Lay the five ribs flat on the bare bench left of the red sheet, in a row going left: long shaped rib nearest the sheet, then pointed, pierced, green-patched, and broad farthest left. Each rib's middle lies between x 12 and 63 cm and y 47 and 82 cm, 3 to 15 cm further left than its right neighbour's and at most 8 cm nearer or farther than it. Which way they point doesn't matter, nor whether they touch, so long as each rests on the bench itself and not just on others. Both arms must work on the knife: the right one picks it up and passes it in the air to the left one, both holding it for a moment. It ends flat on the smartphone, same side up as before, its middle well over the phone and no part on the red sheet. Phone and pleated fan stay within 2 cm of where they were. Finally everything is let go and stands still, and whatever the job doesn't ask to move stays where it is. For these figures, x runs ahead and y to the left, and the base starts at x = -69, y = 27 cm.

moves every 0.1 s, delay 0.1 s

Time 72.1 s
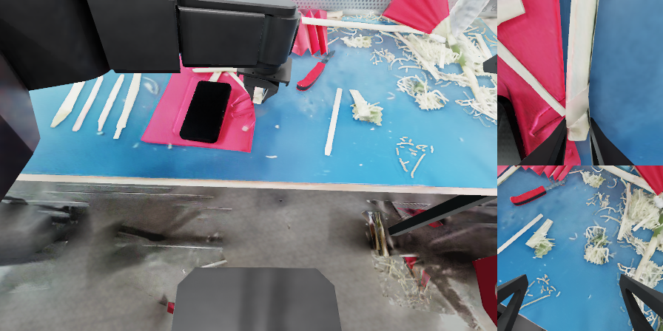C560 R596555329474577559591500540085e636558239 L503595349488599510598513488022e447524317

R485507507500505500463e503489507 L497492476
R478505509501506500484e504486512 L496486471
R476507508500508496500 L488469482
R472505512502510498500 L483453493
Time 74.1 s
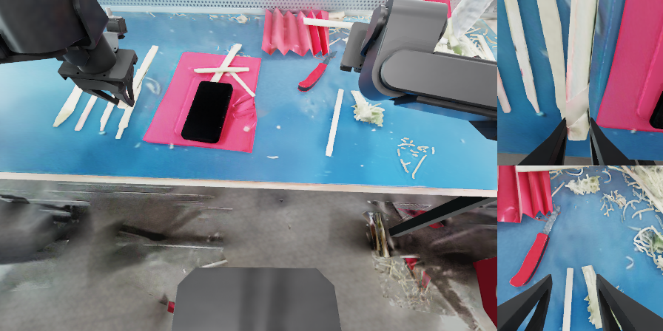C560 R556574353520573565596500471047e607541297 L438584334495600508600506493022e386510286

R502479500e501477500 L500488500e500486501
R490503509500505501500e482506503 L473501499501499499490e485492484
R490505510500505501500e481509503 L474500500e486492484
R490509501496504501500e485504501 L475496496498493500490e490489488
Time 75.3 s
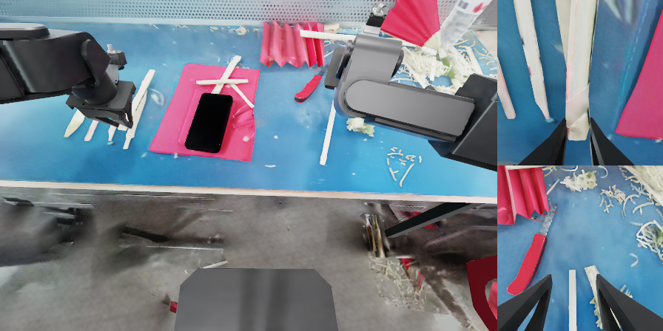C560 R558583353525573564594499465047e606549295 L435594331495600508600506494022e387515281

R499484500e498486499 L500482502e499485499
R499485500e497486499 L500482502e499485499
R499484501e497486499 L500481503e499485499
R498481500e499480502 L500478503e499484498
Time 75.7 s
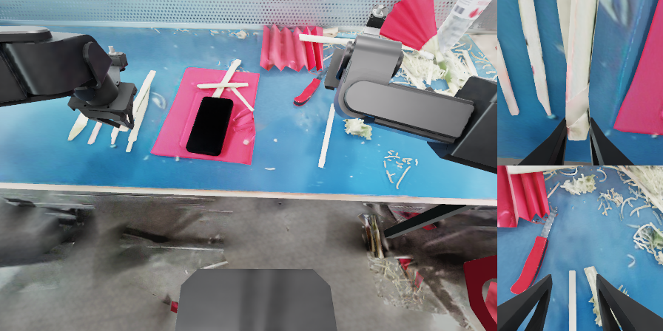C560 R555584351525573563594499465047e600552293 L431596329495600508600506494022e383517279

R486505508500507501500e475508503 L473497500e487490482
R486507510501507500500e474511502 L473500500e487491483
R488513500496504501500e481506499 L474499495499494501490e491490488
R503494498e498490498 L493487500e497487496
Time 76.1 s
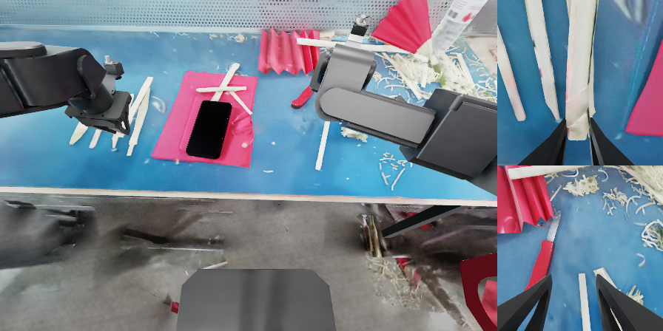C560 R549592354526574562592500462047e596558296 L425602328495600507600505495022e382520276

R505485501e501485499 L498484501e499486498
R505485502e501485498 L498484502e499486498
R505486501e501486498 L498484502
R504485501e501486498 L498483502e498487498
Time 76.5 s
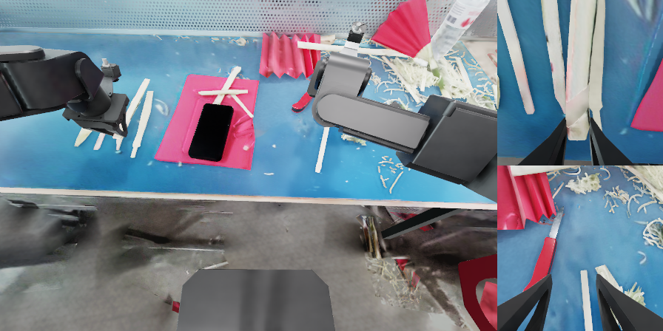C560 R552592356527573563592500461047e597560296 L428602330495600508600505495022e384520277

R504482501e502481502 L499479503
R491507508500509500500e475507500 L472499499501498498490e489492483
R491507509501508499500 L471501499
R489510500496504502500 L471497496499493502490
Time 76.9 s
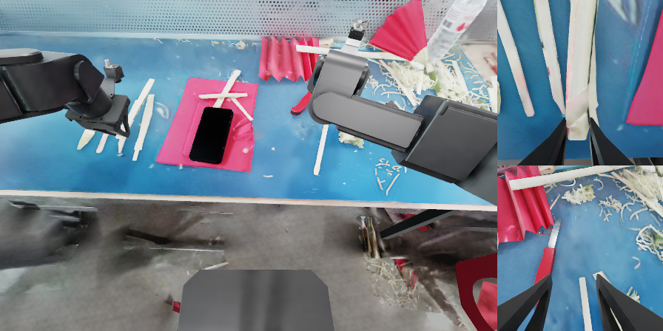C560 R548594357533571562589500453047e591561294 L421605329498600508600503493022e379521275

R500494498 L492487501
R504489500 L500486502
R505488501 L500486503
R504487500 L500485502
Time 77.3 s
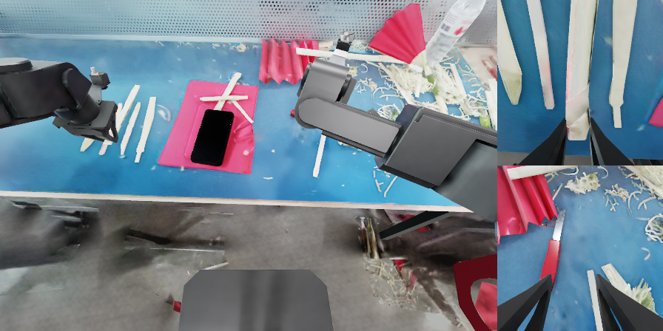C560 R551598354532573561589500454047e591567293 L422607327496600507600504496022e382523271

R493501507500507499500 L473495499501499499490
R493502507500507499500 L473495499
R491502501497504501500 L472491497499494502490
R500494498 L491487499
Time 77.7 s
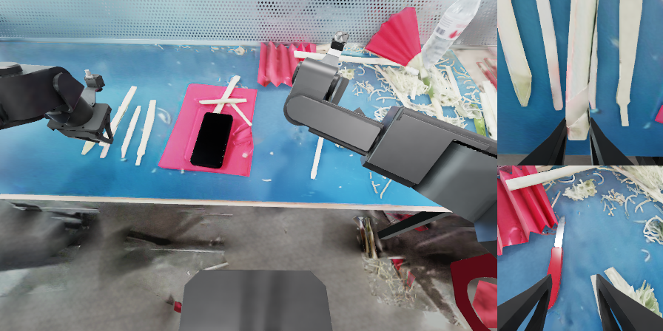C560 R542600363535572560586500450047e580569299 L410608333497600508600504496022e375523274

R492500506500506500500 L470493497500499499490
R491499506500506500500 L471492498e490493481
R482508506499509501500 L445495495500493501490e486494472
R483510507500511500500 L440496494501495498490
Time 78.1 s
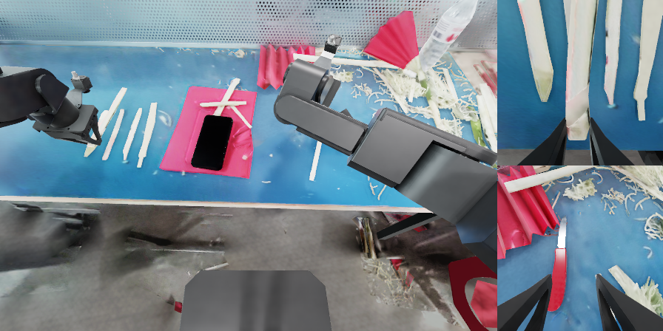C560 R544600365539571559583500445047e578571300 L408609330499600507600501494022e378521267

R484517507498512501500 L434504495501493500490
R488519505498510501500 L439515495501492500490
R495520501498507501500e471519485 L465526496500495500490
R497518499498505501500e476521482 L480528497499497501490
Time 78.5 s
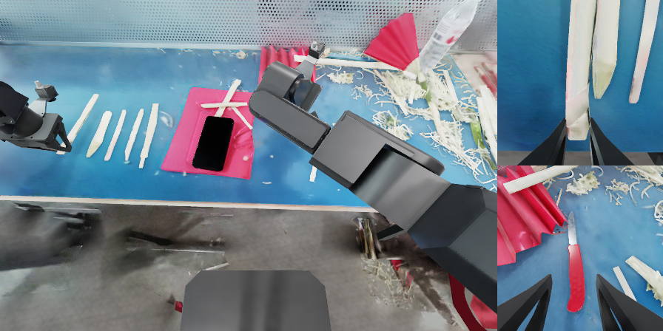C560 R539606369546570555576500435047e565577297 L387615328499600509600501500022e376523262

R498517495497503502500 L493523499
R499511497498502501500 L499518499
R501504500e493507492 L499508498
R498503498e493506493 L497502497
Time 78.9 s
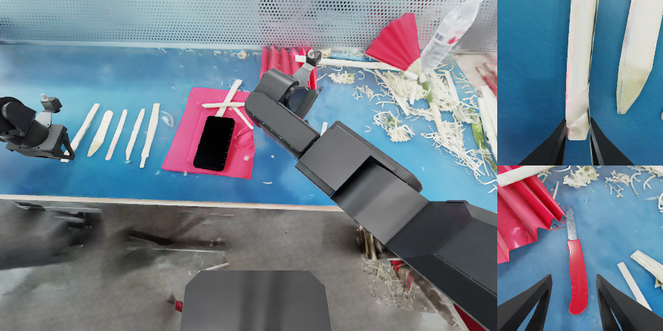C560 R539610369547571553575500433047e560582293 L386622328499600508600501500022e377525264

R497504496 L498500498
R499502498 L498500498
L498500498
L498500498
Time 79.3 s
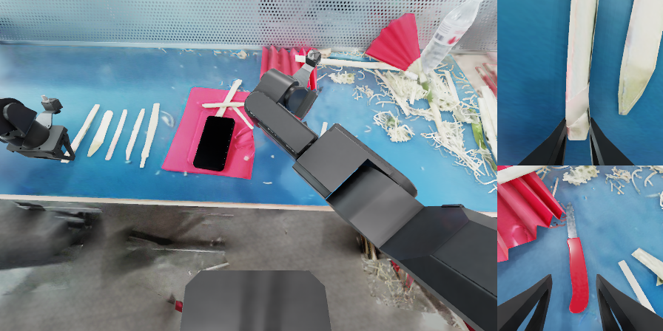C560 R539610368547571552574500433047e559583292 L386622328499600508600501500022e377526264

L498500499
L498499499
hold
hold
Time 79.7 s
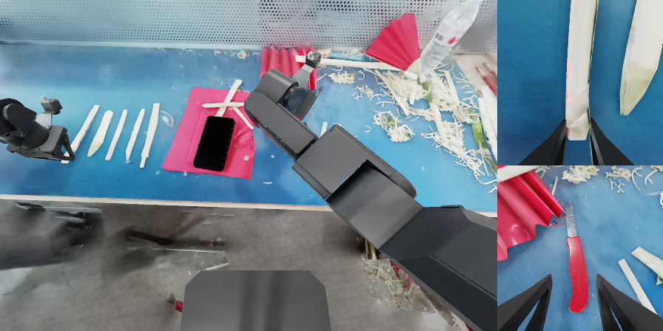C560 R539611368547572552574500433047e559584291 L386622328499600507600501500022e377526264

hold
R501507499500499500500 L501499500500500500526
R503516498500497500500 L500498500500500500526
R502525495498498502500 L501492500500500500523
R502523495e492515481 L501485501500500500505
R498514498e490510486 L504470501
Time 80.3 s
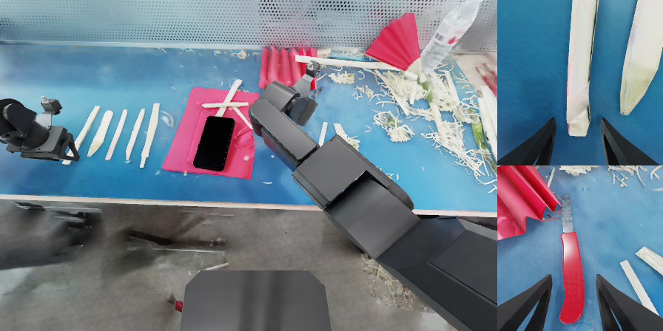C560 R541618368546571554576499435047e558587287 L386622327499600506600501500046e376525263

R497511497 L507457504
R500506499 L518456507504501499500
R501502500 L526463506503501499500
L526474504502503499500
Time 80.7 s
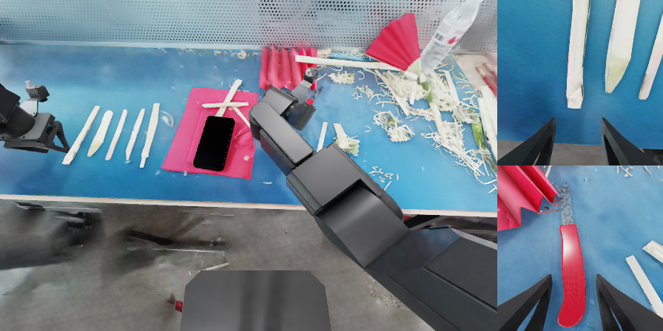C560 R540621367546571553576500435047e556590285 L390609327499600506600501503046e375521260

L519480505503503499500
L508487503
L502491503
L499492503
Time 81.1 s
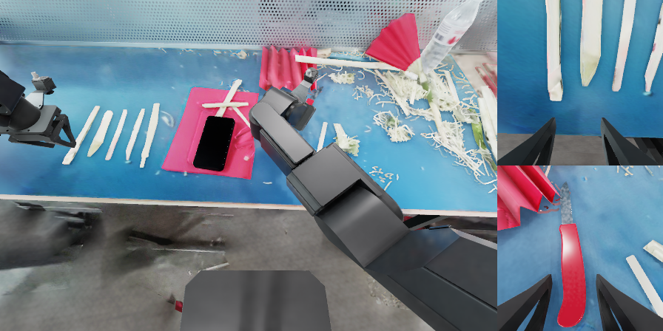C560 R540621367546571553576500435047e556590285 L395606327500600507600500501046e375519259

L499492504
L499492504
L499492504
L499494503
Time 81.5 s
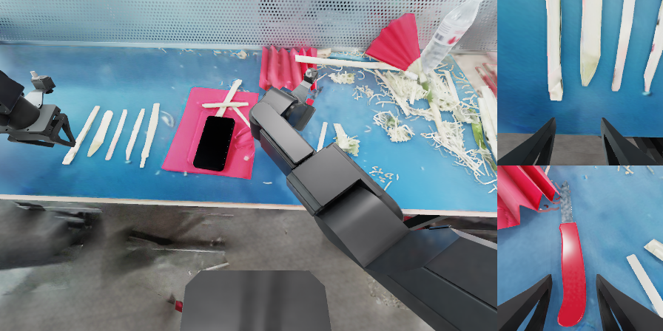C560 R540621367546572553576500435047e556590285 L395605328500600508600500501046e374519259

L500497501
hold
hold
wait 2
R500499500500499500460
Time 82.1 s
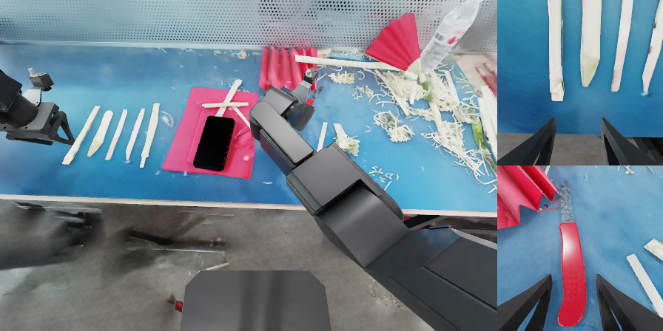C560 R540621367546572553576500435047e556590285 L395604328500600508600500501046e374519259

R501500500500499500460
R501499501500500500467
R500499500500500500474
R500499500500500500474
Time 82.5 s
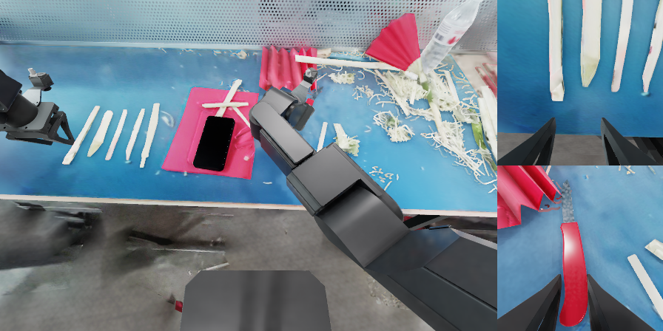C560 R540621367545572553576500435027e556589285 L395604328500600508600500501046e374519259

R500499500500500500474
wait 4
R500490499 L509497501501503499500
R500480499 L517496501502506498500
R501474499502489499490 L535493502504513495500
R503469500503480498490 L548491502506518494500
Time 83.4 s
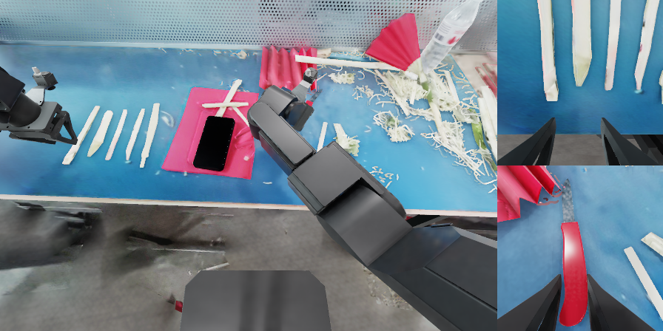C560 R538619365540576552579499439027e561589285 L400603328503599510600497492046e374519259

R505468497505474498490e548507485 L560488503507521492500
R500475494504470499490e548507480 L567487503507523491500
R498482486502470502490 L571488505508525491500
R503478488503470501490 L573488504508525491500e508514518
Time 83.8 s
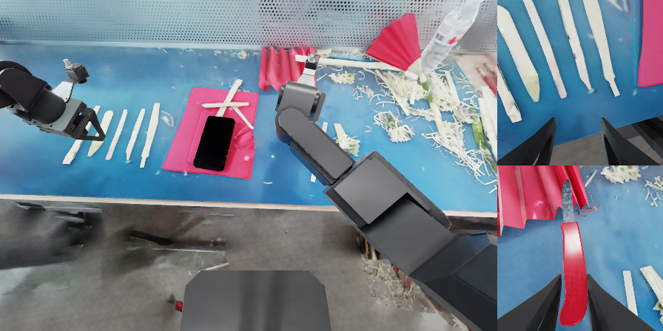C560 R538610364516575565597500477027e578590281 L423598330518597518592490462046e375520262

R503477488504470500490 L570488503508524491500e510516520
R500480486504470500490 L571491500507524490500
R501485483502470500490 L569493498506524492500
R504486483502471499490 L569491500506524491500
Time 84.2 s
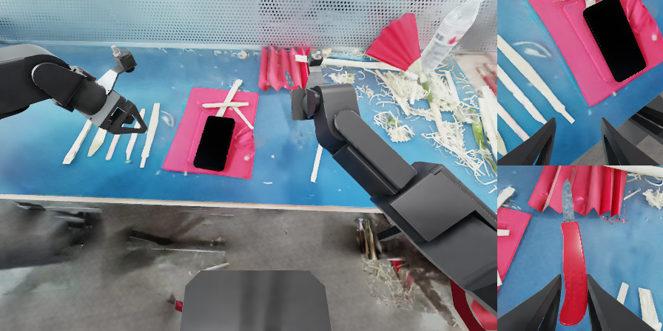C560 R535605358483574566597501524027e597586276 L449593332536591521573487433046e380524270

R507485486503472499490 L569490501507524491500
R506486487502472500490 L567489504508523492500e524519532
R507488487502472499490 L567488505508523491500e528521533
R508486490503472499490e527474500 L567492505507522490500
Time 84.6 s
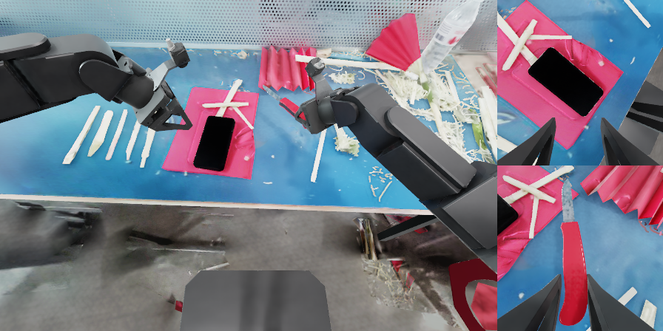C560 R534603349454573551576502565027e612578272 L477586333554583516542491410046e389530283

R508491491502473499490e522475503 L563501503505521492500
R509497492501474499490 L564502504506521492500
R510498492501473498490 L558504505506519493500
R509500491500473498490 L553507504504517494500
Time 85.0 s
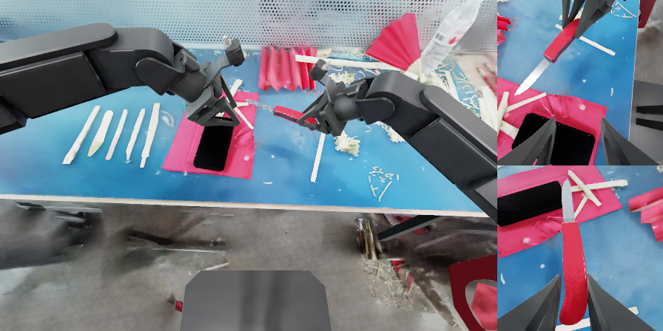C560 R534599342435571528539500592027e619568275 L502586333566575505510497401046e402536295

R507502489499474498490 L541509505502509497500e535517520
R507503490499474497490 L534510505500503500500e530517515
R506502493500485498490 L524508502
R503501496 L518510499
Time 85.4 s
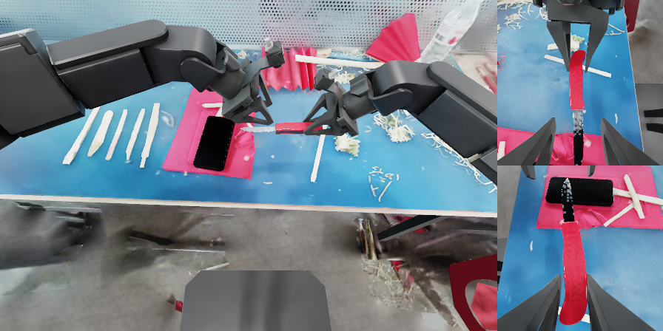C560 R535599337431572504505499600027e620561281 L516587334569572501500501400046e413540302

R501500493 L509507500
R500500493 L504507498
R502501496 L502506498
R502501497 L502506498
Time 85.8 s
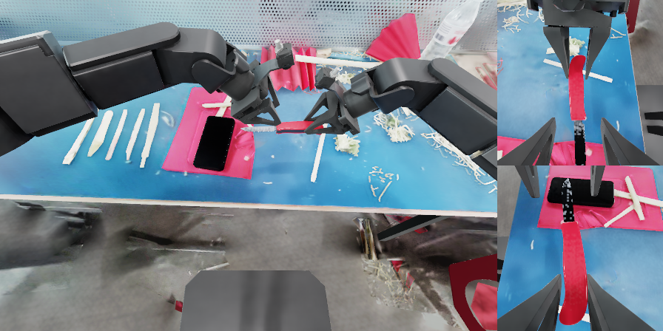C560 R535598336431572504505499600027e620561281 L518587335569572501500502400046e415541303

R502501497 L502506498
R502501498 L502506498
R501501498 L502505498
L502502499
hold
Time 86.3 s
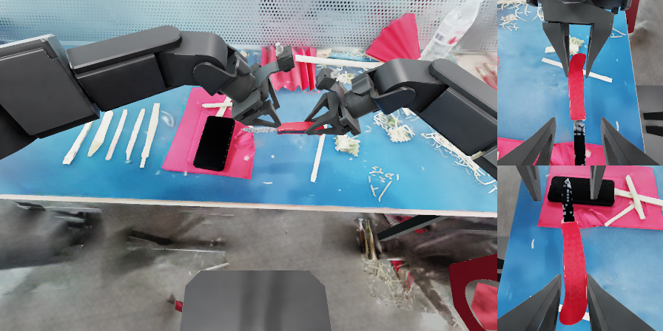C560 R535598335431572504505499600027e621561281 L518588335569572501500501400046e416542303

hold
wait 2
L504508499
L508516500
L511523499
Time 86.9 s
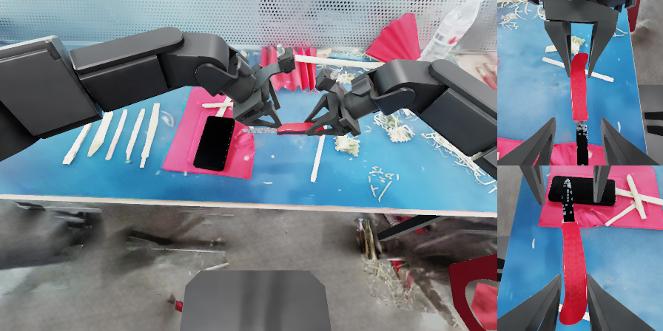C560 R535599335431572504505499600027e621561281 L519591335569573501500501400046e417543304

L511523500
L508517501
L505512501
L501505502
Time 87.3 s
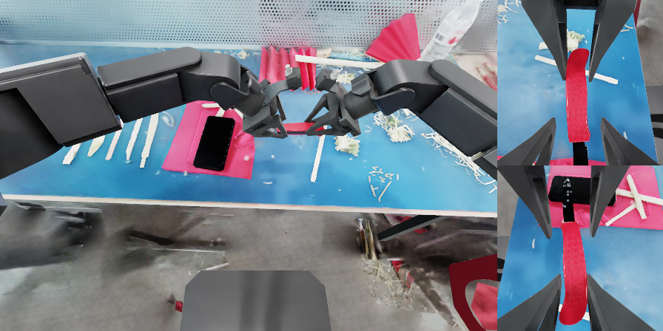C560 R535599335431572504505499600027e621561281 L523599335568573501500500400046e421547305

hold
hold
hold
L500499500500500500460
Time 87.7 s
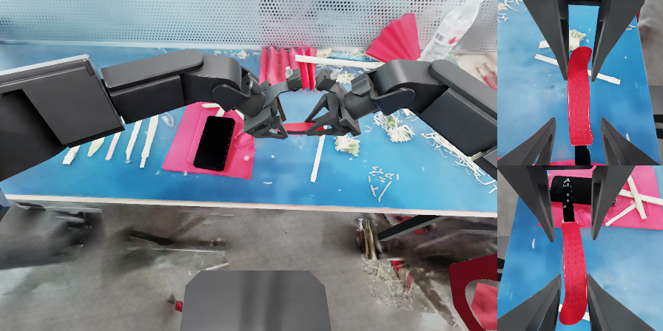C560 R535599335431572504505499600027e621561281 L523599335568573501501500400047e422547305

L500500500500500500460
L500499500500500500467
L500499500500500500479
L500499500500500500479
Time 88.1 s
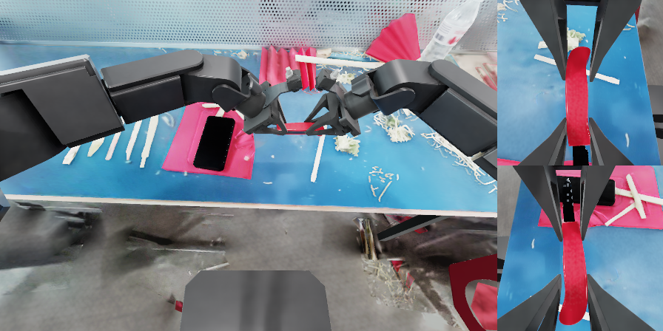C560 R535599335431572504505499600027e621561281 L523599335568573500500500400022e422547305

L500499500500500500479
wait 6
R500499500500500500524
R500499500500500500524
R500499500500500500521
R500499500500500500505
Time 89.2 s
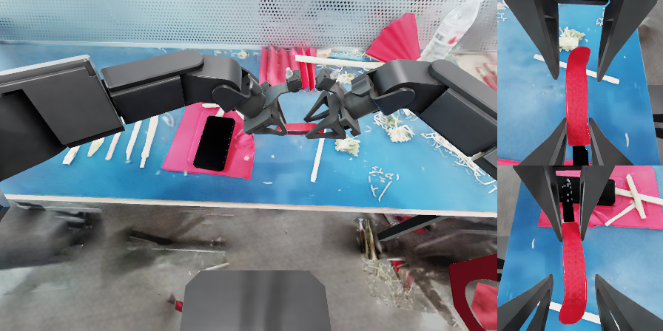C560 R535599335431572504505499600048e621561281 L523599335568573500500500400022e422547305

hold
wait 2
R507496500
R514493500
R528488501 L493499501
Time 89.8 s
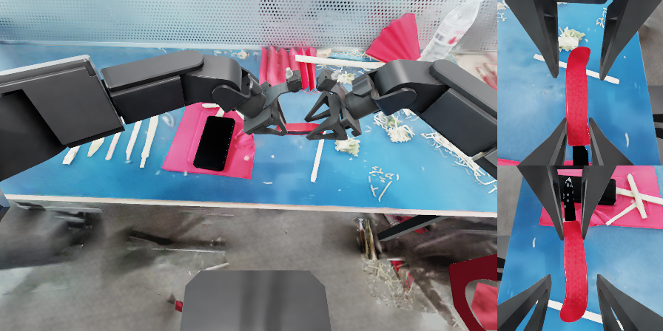C560 R537598334431572503504500600049e623559279 L523599335568573500500500400022e421548304

R537484502 L485499502
R542483502 L474501505500486500490
R543480504 L463502508501473500490
R537482505 L462500495500473498490
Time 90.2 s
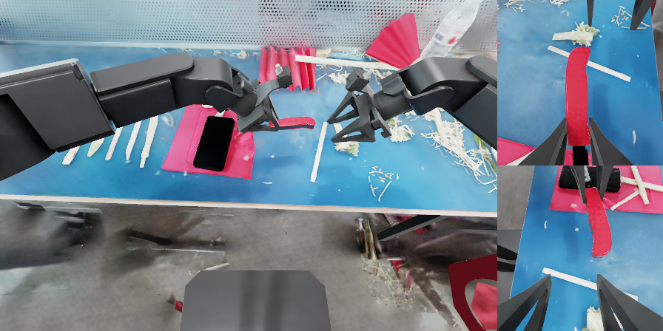C560 R551595331431573501502501600049e629554275 L514601340566573516522501402022e415549300

R531486505 L468497491500473498490
R520489505 L472493493501473497490
R515490506 L471493494501473497490e481523469
R509491507 L469496495501473498490e486524471
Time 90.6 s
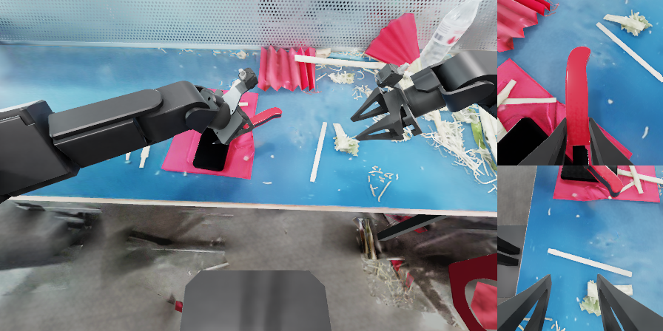C560 R560593330432573501503501600049e634550271 L499602340553573544562502421022e404557288

R505492507 L470497496501472497490
R503492507 L471500497501472498490
R503492507 L472505498501472497490
R503492507 L479516497500472498490
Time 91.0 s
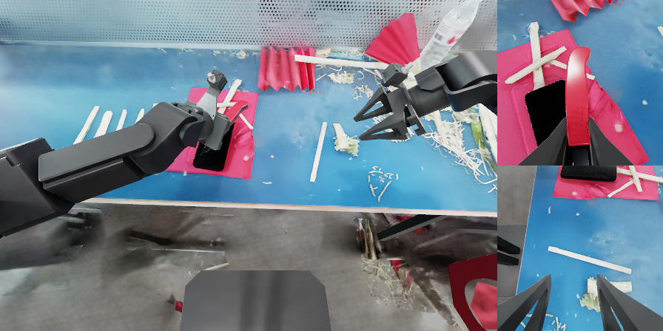C560 R560592330432573501503501600049e634549271 L484604342529571565590502457022e404567280

R503492507 L487523497500472498490
R502495505 L500526496500483497490
R502497503 L501530496498492499490e516524488
R501499501 L496522499498495501490
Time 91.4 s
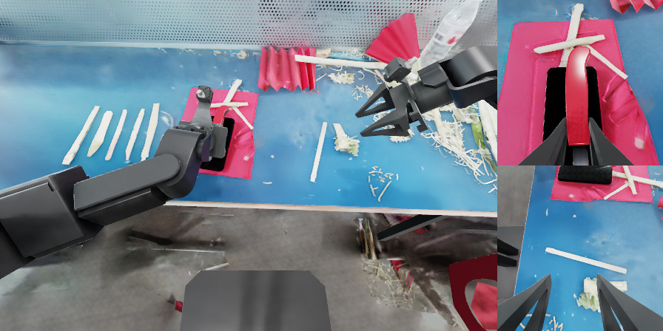C560 R561591332431573503504500600049e634549271 L481614340513570570598500482022e409576276

R501498501 L495513503500497500490
L501504502
L499500502
hold
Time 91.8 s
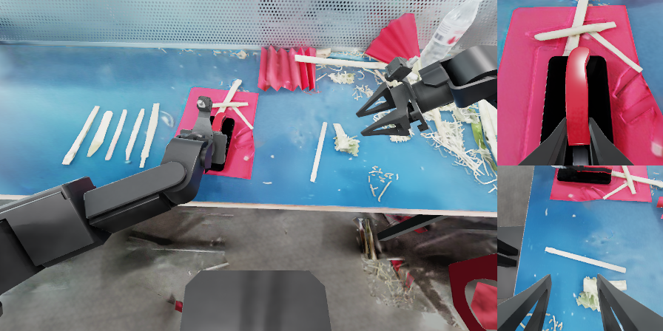C560 R561591332431572503505500600049e634549271 L480617341510570571599501485022e411579274

hold
hold
L500498501499499499523
L500498500499499500523
L501489500500500500519
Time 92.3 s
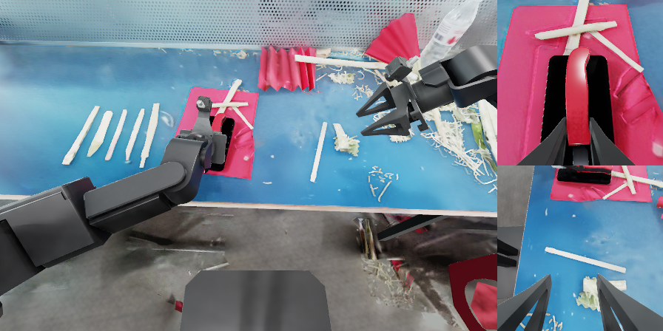C560 R561591332431572503505500600049e634549271 L480617341510570571599501485040e410579274

L501481501
L496463501
L491448502
L479447501503501500500
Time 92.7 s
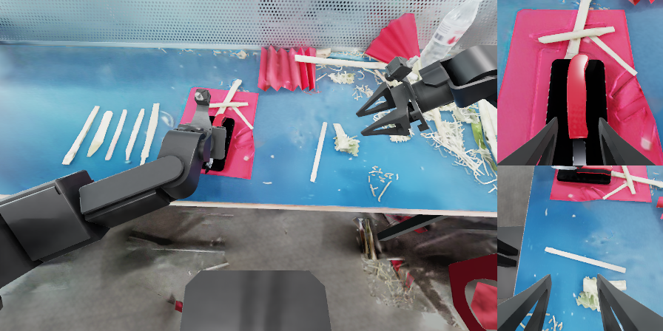C560 R561591332431572503505500600049e634549271 L479608340510572569599499486042e408575276

L472455500503501501500
L475469499
L482476501
L492485500e492495495
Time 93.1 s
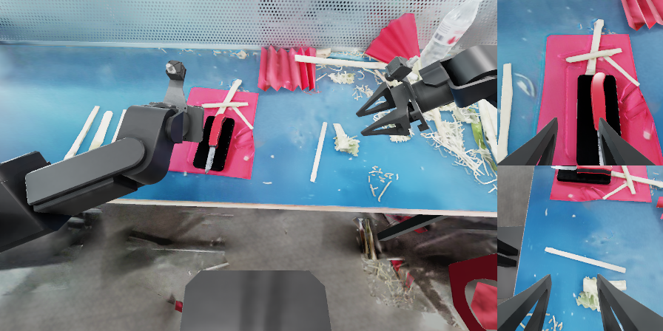C560 R561591332431572503505500600049e634549271 L470596341509570570599501486042e401567277

L497491499e497499496
L497495500
L499499497
L499499498
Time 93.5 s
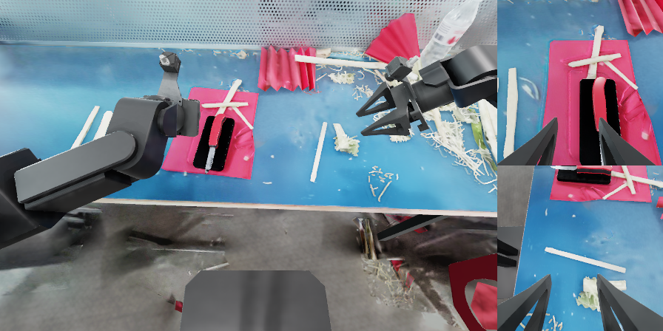C560 R561591332431572503505500600049e634549271 L469594341510570571599500486042e400566276

L499498498
L499498499
L498499499
L498500499
hold
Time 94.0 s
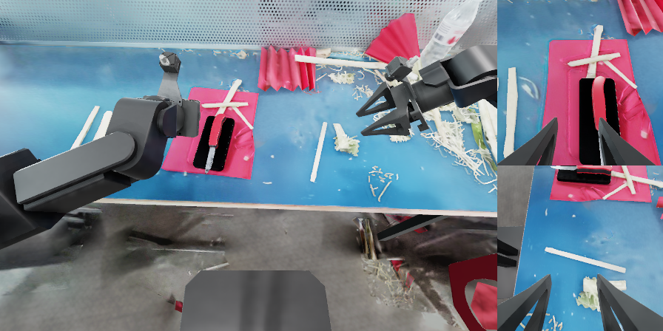C560 R561591332431572503505500600049e634549271 L469594341510570571599501485042e400566276

hold
hold
hold
hold
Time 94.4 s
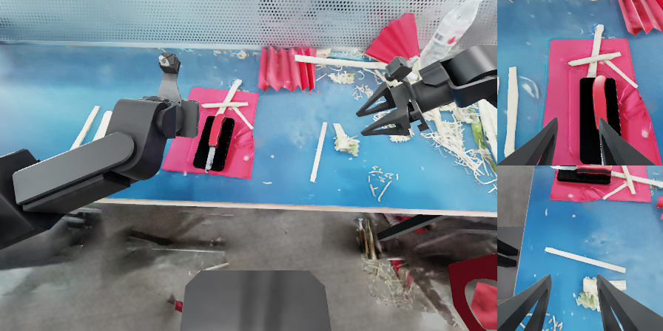C560 R561591332431572503505500600049e634549271 L469594341510570571599501485042e399566276

hold
hold
hold
hold
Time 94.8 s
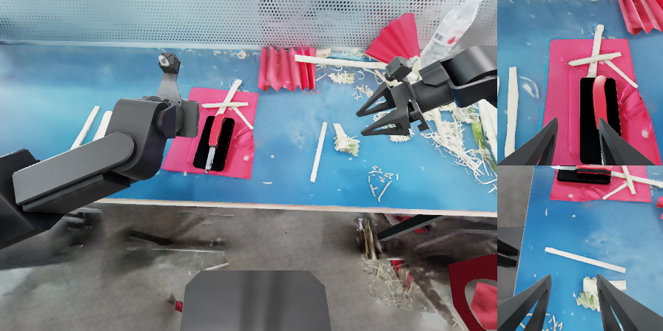C560 R561591332431572503505500600049e634549271 L469594341510570571599501485042e399566276

hold
hold
hold
hold
